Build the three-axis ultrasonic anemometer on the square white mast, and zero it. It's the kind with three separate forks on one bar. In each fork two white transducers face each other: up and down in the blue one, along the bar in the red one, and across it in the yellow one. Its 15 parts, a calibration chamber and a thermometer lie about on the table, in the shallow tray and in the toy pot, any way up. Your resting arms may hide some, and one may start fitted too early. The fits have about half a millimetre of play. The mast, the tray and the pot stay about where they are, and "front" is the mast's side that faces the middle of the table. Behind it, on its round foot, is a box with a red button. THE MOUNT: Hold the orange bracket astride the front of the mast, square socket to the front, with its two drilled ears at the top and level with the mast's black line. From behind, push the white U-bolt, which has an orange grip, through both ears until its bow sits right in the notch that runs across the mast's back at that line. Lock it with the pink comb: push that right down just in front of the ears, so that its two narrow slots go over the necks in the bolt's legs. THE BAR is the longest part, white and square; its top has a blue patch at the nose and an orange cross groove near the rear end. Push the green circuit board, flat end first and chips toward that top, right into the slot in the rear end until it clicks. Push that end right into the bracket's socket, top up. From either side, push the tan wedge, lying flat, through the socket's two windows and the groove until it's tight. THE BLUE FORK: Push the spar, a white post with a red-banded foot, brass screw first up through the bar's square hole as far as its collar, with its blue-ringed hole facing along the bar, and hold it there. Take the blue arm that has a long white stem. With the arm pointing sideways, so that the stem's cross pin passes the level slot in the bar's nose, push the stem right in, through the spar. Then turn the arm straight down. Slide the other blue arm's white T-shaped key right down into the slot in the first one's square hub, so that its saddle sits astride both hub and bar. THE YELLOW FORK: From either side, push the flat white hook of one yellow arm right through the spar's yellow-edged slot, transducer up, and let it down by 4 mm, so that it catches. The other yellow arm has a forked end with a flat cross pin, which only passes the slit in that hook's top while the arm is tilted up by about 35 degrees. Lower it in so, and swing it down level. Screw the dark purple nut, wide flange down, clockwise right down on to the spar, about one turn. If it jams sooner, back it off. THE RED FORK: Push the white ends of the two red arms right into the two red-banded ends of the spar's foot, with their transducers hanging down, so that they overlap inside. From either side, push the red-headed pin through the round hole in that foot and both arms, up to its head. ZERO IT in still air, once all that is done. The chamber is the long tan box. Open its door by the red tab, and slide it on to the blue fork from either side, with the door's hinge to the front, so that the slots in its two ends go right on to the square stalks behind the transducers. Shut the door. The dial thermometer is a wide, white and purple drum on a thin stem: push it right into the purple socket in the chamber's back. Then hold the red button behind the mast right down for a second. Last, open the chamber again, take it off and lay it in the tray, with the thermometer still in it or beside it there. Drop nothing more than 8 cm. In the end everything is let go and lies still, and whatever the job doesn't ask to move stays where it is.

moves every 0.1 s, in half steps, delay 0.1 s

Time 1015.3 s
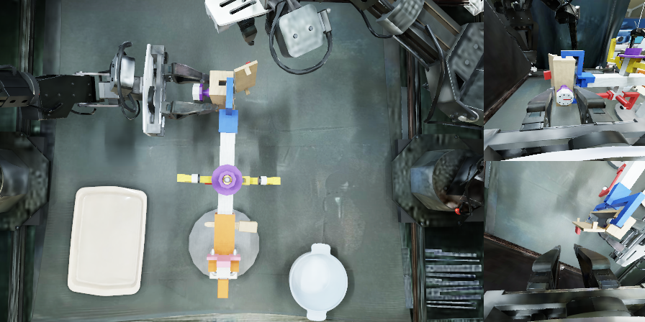C585 R515621311508598484411500455027 L498631291600494496496498400037

R511488523504506502500
R509490519504504502500
R507490516
R507490516
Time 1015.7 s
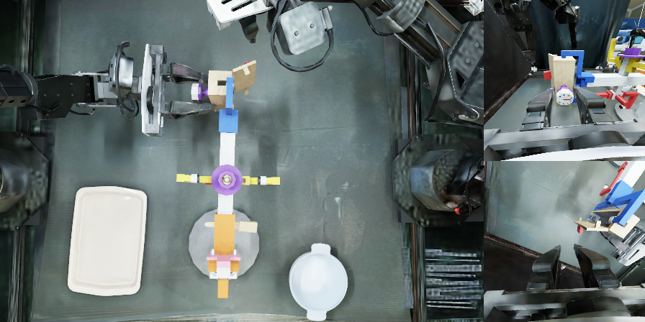C585 R516621312509598484410500456027 L498631291600494496496498400037

R505490514
R505490514
R505490514
R505490512
R505492510
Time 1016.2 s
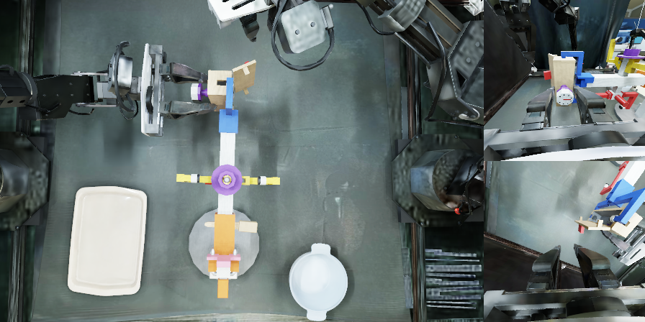C585 R516620313508598484410501456027 L498631291600494496496498400037

R505490510
R505492510
R505494510
R505494510
R505494510
R505494510
R505494510
R502496508
R500496506
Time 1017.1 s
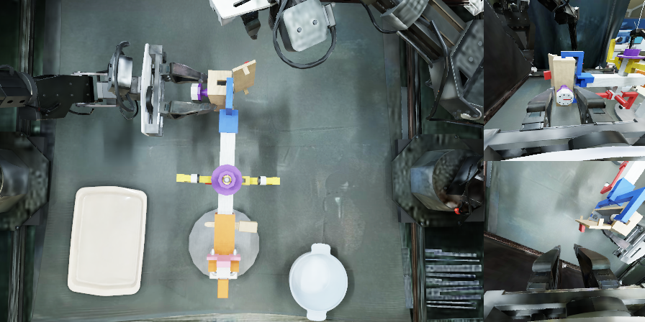C585 R516620313508598485410500457027 L498631291600494496496498400037

hold
hold
hold
hold
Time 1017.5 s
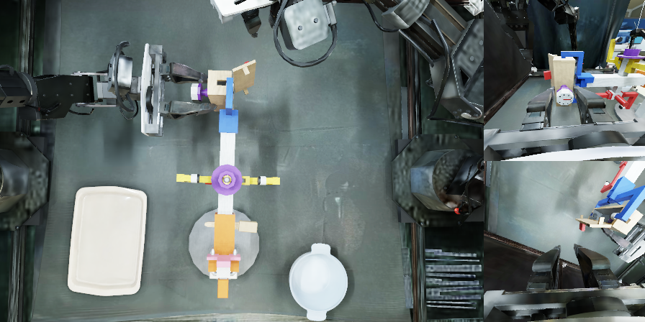C585 R516619314507599485410500457027 L498631291600494496496498400037

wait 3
L496502500
L494502500500500502490
L490500501500500504490
L490502501498500506490
L488500499500500506490
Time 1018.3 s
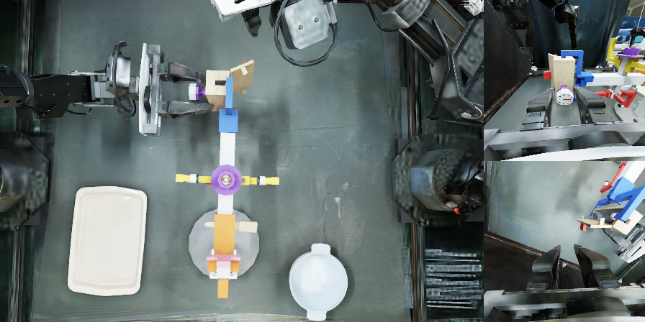C585 R516619314507599485410500457027 L497631291600496496496498400037

L486502501500500506490
L486500501
L486500501
L486500501
